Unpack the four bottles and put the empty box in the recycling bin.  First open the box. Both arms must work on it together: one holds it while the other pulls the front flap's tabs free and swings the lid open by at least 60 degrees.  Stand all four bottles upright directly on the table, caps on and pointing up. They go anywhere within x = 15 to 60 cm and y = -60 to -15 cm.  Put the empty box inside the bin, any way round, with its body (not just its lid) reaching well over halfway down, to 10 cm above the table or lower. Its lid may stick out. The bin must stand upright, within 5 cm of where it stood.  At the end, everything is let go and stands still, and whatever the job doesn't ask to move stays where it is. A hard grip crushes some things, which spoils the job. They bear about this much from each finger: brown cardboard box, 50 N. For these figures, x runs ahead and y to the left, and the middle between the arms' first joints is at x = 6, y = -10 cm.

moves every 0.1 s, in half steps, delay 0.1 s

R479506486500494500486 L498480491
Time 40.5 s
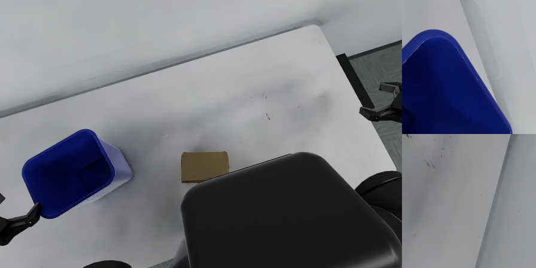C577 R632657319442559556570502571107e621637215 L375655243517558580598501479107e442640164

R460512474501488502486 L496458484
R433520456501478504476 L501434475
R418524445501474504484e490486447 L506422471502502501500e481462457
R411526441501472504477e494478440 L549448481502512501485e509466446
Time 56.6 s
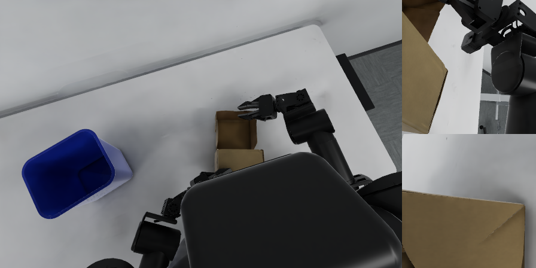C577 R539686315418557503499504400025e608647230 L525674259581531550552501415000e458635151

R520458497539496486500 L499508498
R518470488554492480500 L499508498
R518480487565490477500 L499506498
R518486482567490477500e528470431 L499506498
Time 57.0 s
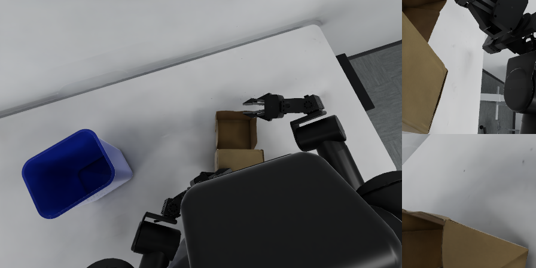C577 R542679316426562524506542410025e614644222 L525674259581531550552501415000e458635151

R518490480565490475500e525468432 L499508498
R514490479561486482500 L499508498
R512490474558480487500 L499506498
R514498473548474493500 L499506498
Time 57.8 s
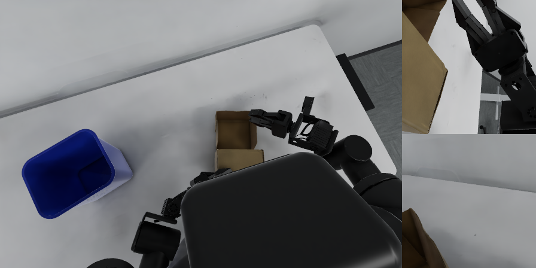C577 R546675306415538537530592473025e629631218 L525674259581531550552501415000e458635151

R509506469512440518500 L499508498
R507508469507434521500 L499508498
R504506470504430522500 L499506498
R503504474502430521500 L499506498
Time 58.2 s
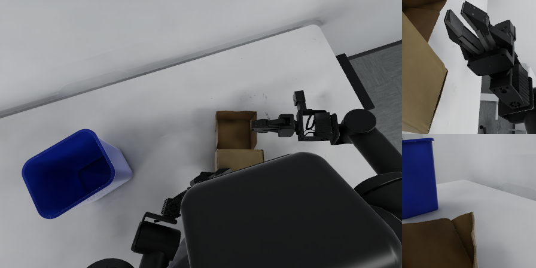C577 R547677295403521493522597491025e632629241 L525674259581531550552501415000e458635151

R501498475502430523500 L499508498
R498498470503426526500e462472641 L499508498
R503502459503416528500e448470639 L499506498
R509504461502422523500e447474614 L499506498
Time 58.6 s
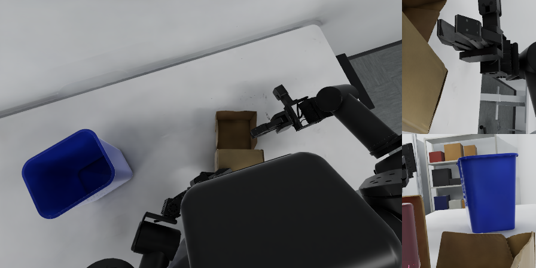C577 R547678289412506453507600499025e626628263 L525674259581531550552501415000e458635151

R512502466501432517500e447480591 L499508498
R507500483502462507500e469488551 L499508498
R498500499502490501500 L499506498
L499506498
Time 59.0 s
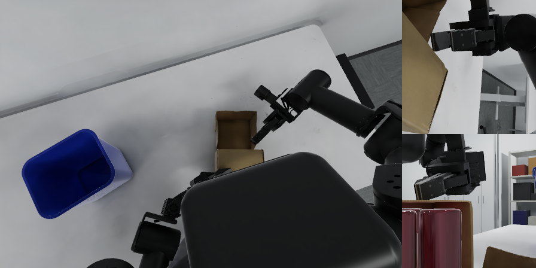C577 R548678285429500430500600500025e620626275 L525674259581531550552501415000e458635151

L499508498
L499508498
L499506498
L499506498
L499508498
R496498491 L499508498
R495498480 L499506498
R493496467 L499506498
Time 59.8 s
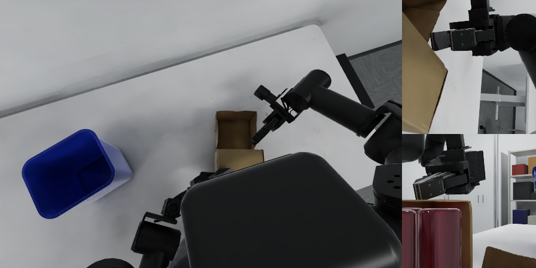C577 R547678283429500430500600501025e620626274 L525674259581531550552501415000e458635151

R491496460 L499508498
R491496464 L499508498
R495498474e511492497 L499506498
R498500485500498500475e507492504 L499506498
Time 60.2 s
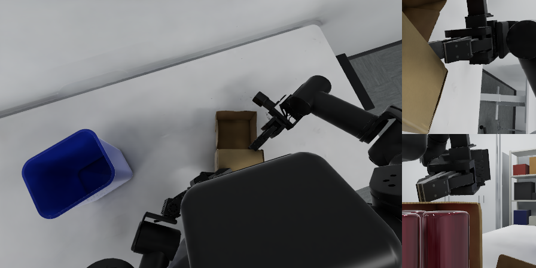C577 R545677277429500430499600500025e622626272 L525674259581531550552501415000e458635151

R504500495500498500475 L499508498
R500498500500500500486 L499508498
L499506498
L499506498
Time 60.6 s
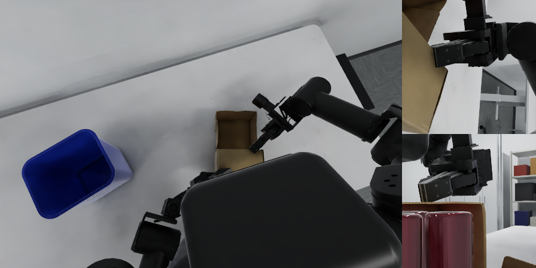C577 R546677276429500430500600500002e623625272 L525674259581531550552500415000e457635151

L499508498
L499508498
L499506498
L499506498
L499508498
L499508498
L499506498
L499506498
L499508498
L491498493
L484486489
R502490494510500501499 L457478484
R501480488520498502499 L439470481
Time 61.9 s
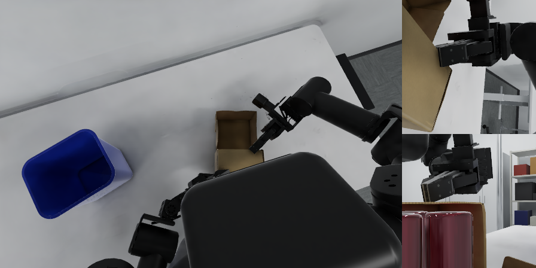C577 R545677276429502430500600503002e625623271 L521672257581532549552499415000e455632149

R507474483531496501499 L416482472502500499514
R508470479539496501499 L402492466502500499507
R514474481541494501499 L403504460499500502519
R516480480541492503499 L413502456499500502515
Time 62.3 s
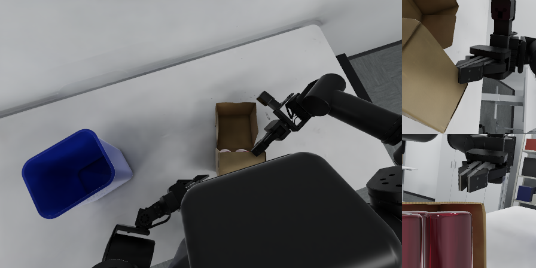C577 R547672273431521431499595530002e634616267 L502670251581531550552500415012e447624144

R519488483541492503499 L417500456499500502529
R521492483539490503499 L417502456499500502521
R527500487541488501499 L435500465500500500522
R528504489541488503499 L451500474500500500512e501480488
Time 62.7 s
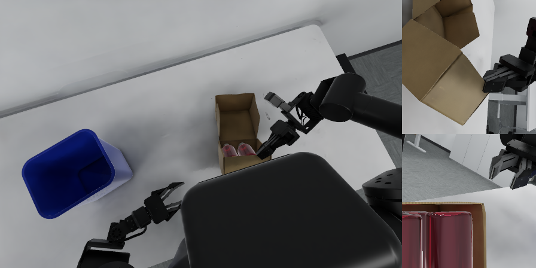C577 R551670271435541436494581558002e642604264 L487670243581531549552500415044e442616140

R530510490538488505499 L477498487500500500507e506492493
R530516488538488505499 L494496500
R532522488538488505499 L501494502
R535524487538488507499 L501494502
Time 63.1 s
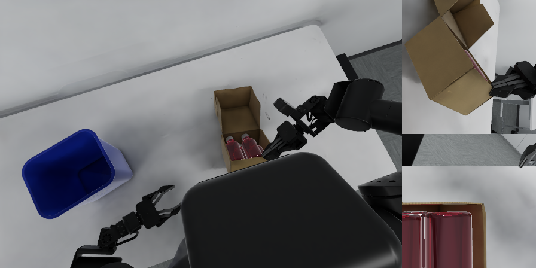C577 R557673270438556446485560579002e646590262 L484671241581532549552500415050e442614139

R533530487538490507499 L501494502
R533536487538490507499 L501494502
R532540484537490508499 L501494502
R531544486537492508499 L501496502
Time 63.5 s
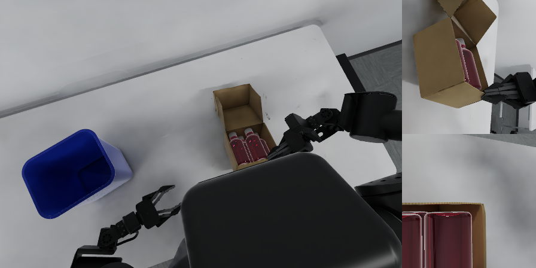C577 R562680269437567460476532592002e648581261 L484670241581532549552500415050e442614139

R527554485537494508499
R521558483537496510499
R513548483526498510499
R507538483519500507499
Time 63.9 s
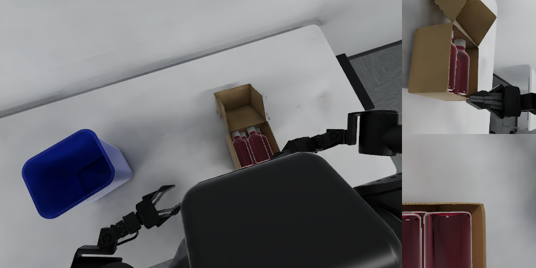C577 R567690267434571477471505596002e648581260 L484670241581532549552500415050e442614139

R503520490511500505522
R500506492501500502522
R501504496500500500517
R501504498500500500505
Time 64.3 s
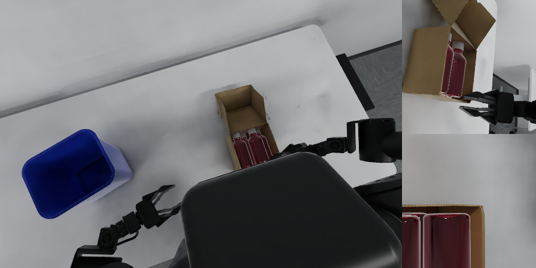C577 R567692267432570480472500596022e648583260 L484670241581531549552500415050e442614139

R501504498
R501504498
hold
hold
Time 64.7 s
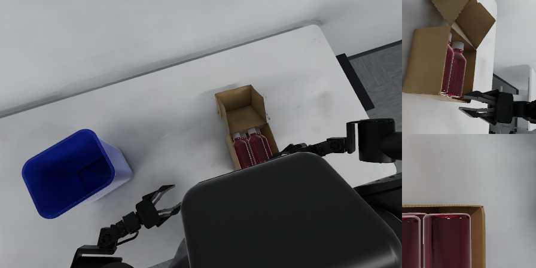C577 R567692266432570480471500596022e648582260 L484670241581531549552500415050e442614139

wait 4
R500482500
R500464500
R496462507493514490500
R491468516487530482500
R486474519484540477509
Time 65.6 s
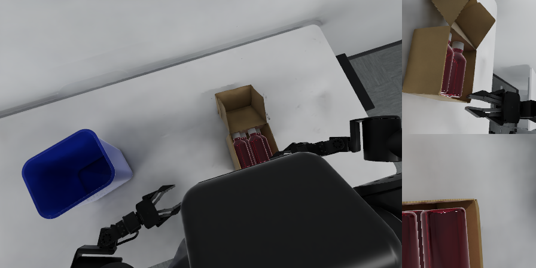C577 R566687268435574484484507598022e648576261 L484670241581531549552500415050e442614139

R485484523481546472509
R483486522479548471512
R480486526479548473508
R476486526480546474510
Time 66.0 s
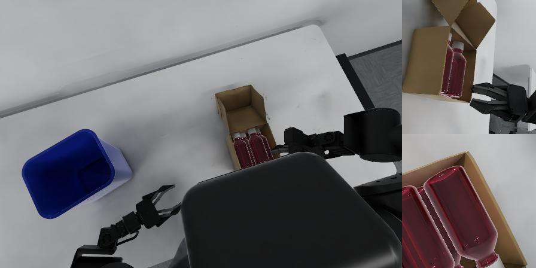C577 R566686272450586492525523594036e647575262 L484670241581531549552500415050e442614139

R473484530482546474507
R472484532482548476510
R474486534480548474507
R477488537480550474509
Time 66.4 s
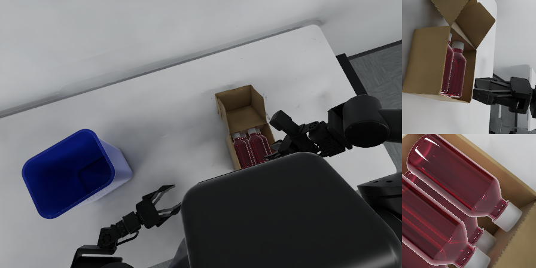C577 R563684276469595492563526573047e646589263 L484670241581531549552500415050e442614139

R473488538482550476507
R478492533480550474510e467590507
R478492527479550473507e466576509
R482494520483540481507
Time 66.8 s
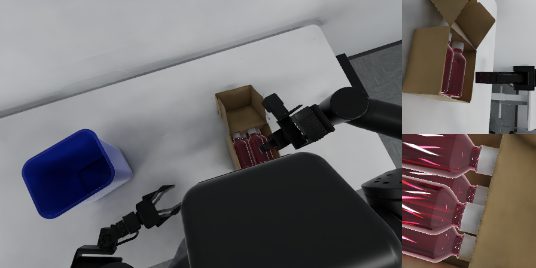C577 R559682282486598487590518540058e641606265 L484670241581531549552500415050e442614139

R487496515487528486500
R493496509493514494500
R493498504
hold
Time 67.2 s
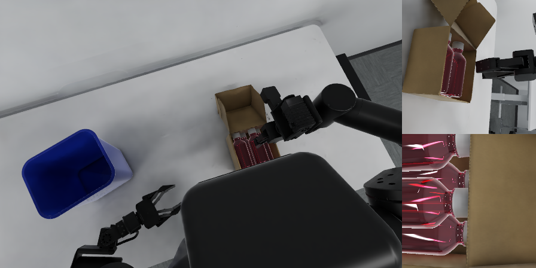C577 R558682284490598483595514528061e637611266 L484670241581531549552500415050e442614139

hold
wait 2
R497514503496500499500
R495528505492498498500
R488546505492498498500
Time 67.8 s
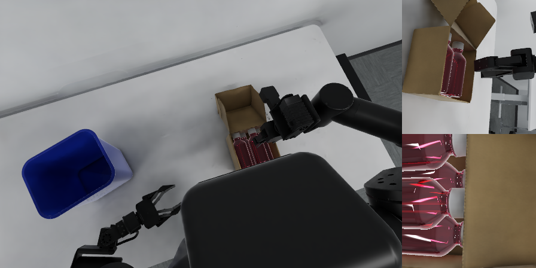C577 R557685285491598480595514528061e635614267 L484670241581531549552500415050e442614139

R486556506492500498500e469528522
R489552503e476516520
R493544504
R494536500
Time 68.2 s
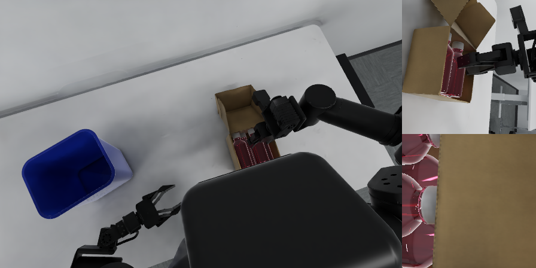C577 R555695286492597477595514528061e631619269 L484670241581531549552500415050e442614139

R495532496
R497522497
R497516497e495496509
R498508499500500500493e499492510
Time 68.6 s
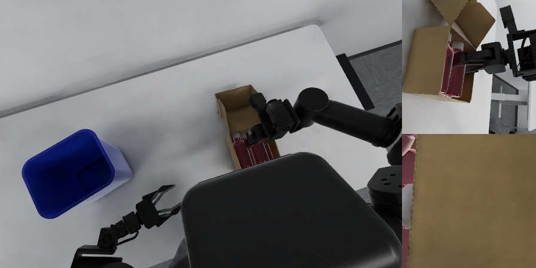C577 R554700285492597476595515527061e629621269 L484670241581531549552500415050e442614139

R503502503501500498493
R503500503500500500486
R504502501500500500486
R504502501500500500486
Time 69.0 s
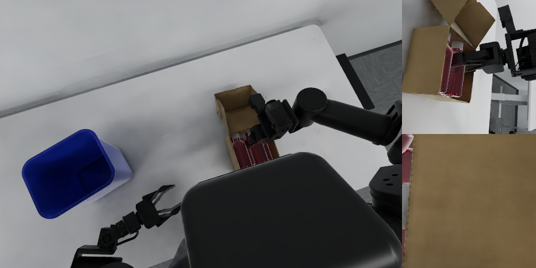C577 R554700285492597476595515528052e629620270 L484670241581531549552500415050e442614139

R504502501501500498486
R504502501501500498493
R502502501500500500493
R502502501500500500493
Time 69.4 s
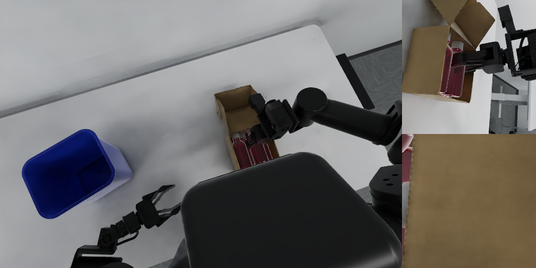C577 R554700285492597476595515528051e629620270 L484670241581531549552500415050e442614139

hold
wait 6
R502482501
R502464501
R496438499
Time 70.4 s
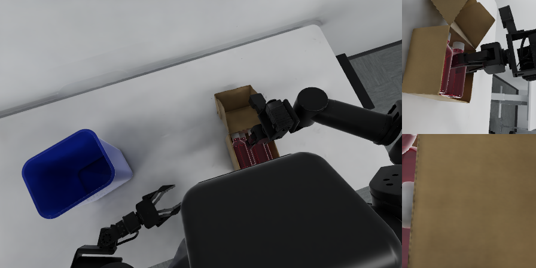C577 R554697285493597475595514528051e630618271 L484670241581531549552500415050e442614139

R496422499
R524428511508500502490
R552438523516502502490e552414492
R588456542524502503490e565386477
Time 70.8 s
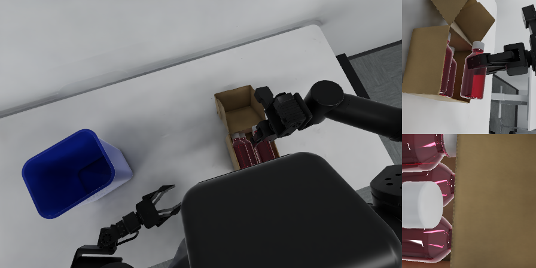C577 R559683286491598480595515527051e637606269 L484670241581531549552500415050e442614139

R609470554530502502490
R618488569533504501490
R612502575534504504490
R589508583539504503490
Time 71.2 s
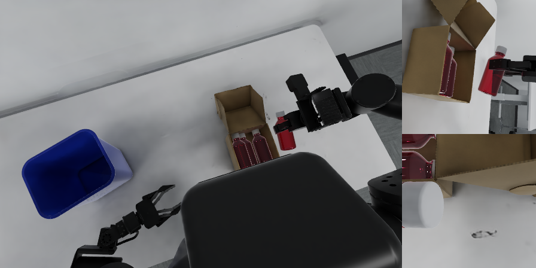C577 R580681302485599505595513528051e647584263 L484670241581531549552500415050e442614139

R565510585543504504490
R529514587550504508490
R514516591552506507490
R491518589553506511490
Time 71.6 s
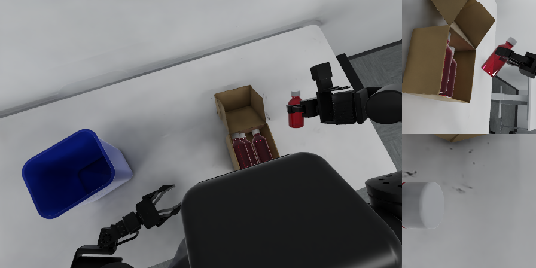C577 R588682323482589543596506529051e648578260 L484670241581531549552500415050e442614139

R483520597557506512490
R479524596557506512490
R478524598556508514490
R480524598556508514490
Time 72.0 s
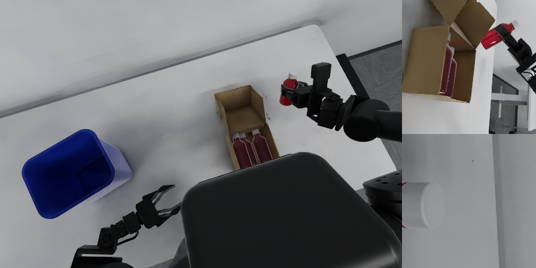C577 R585684346478559578596502526051e644596261 L484670241581531549552500415050e442614139

R482522601557508512490
R482532593549508510490e422652488
R482536584541506510490e403644489
R495546553521508506490
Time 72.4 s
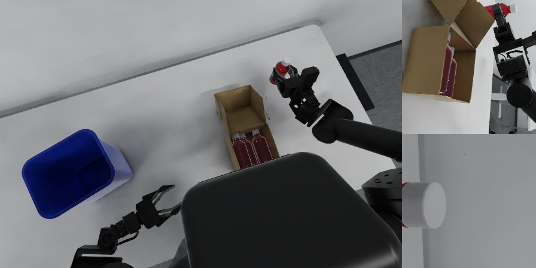C577 R581689366477524594597499524051e633622261 L484670241581531549552500415050e442614139

R498552529504506501490
R498528516
R498512508
R499502504502500501521
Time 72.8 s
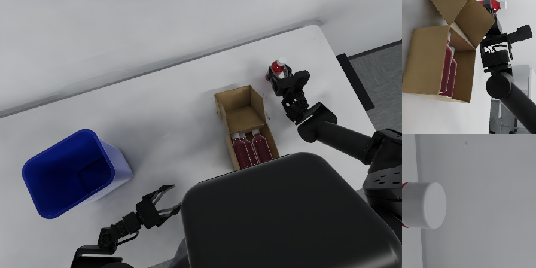C577 R581697369479522595598499521051e623632261 L484670241581531549552500415050e442614139

R498500501501500502521
R498498501501500502516
R498498501500500500505
hold
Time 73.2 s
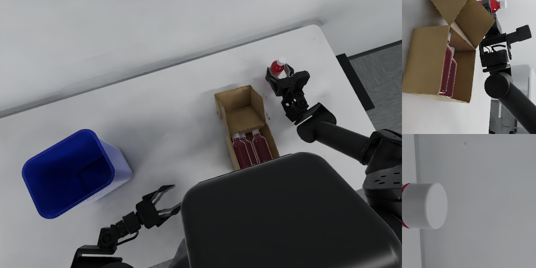C577 R581697369479522595598499522071e622633261 L484670241581531549552500415050e442614139

hold
hold
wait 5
R505488481
R510476459
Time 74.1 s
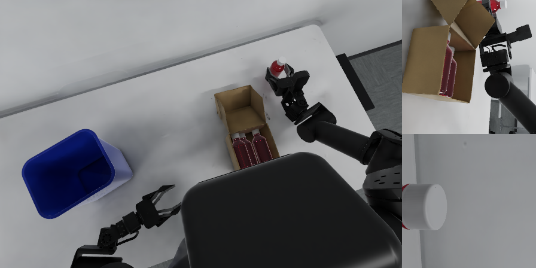C577 R581695369479521596598500521071e626629260 L484670241581531549552500415050e442614139

R511468426483494501500
R506462400468490503500
R505456387453484503500
R499462379441480504500
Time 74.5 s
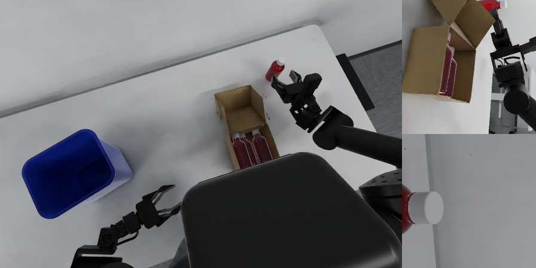C577 R582688351473540588596507526071e639610259 L484670241581531549552500415050e442614139

R498458381439478503500
R498456381439478503500
R492460388441480502500
R485464394444482501500
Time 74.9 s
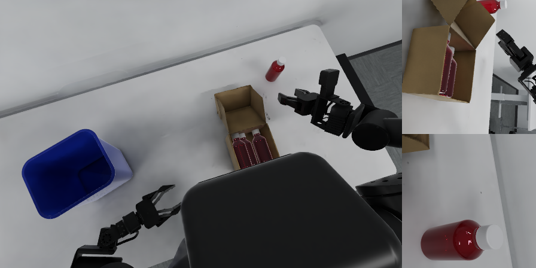C577 R582681326461573556591524532071e647578261 L484670241581531549552500415050e442614139

R460474406448482502494e482414520
R445484416451484503494e483462522
R420508417453484503486
R400518428457486504488
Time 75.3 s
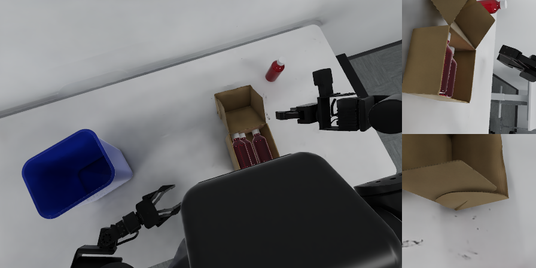C577 R571678306456588519588537531063e645574263 L484670241581531549552500415050e442614139

R383522436459488507486
R378524440460490509487
R391514459470494512486
R416508474478496510491
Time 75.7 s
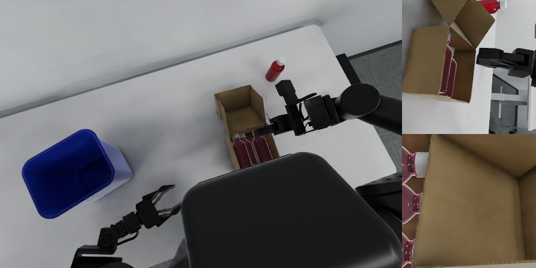C577 R550684292454588489584547526044e643604261 L484670241581531549552500415050e442614139

R457504490488498505500
R484500499
R497500503
hold
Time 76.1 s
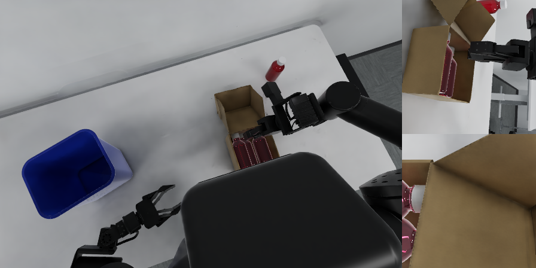C577 R545684291453587484583550525040e638614262 L484670241581531549552500415050e442614139

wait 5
R491510504508506502500
R481518507515510504500
R471528500517510507500
R463538500519510507500
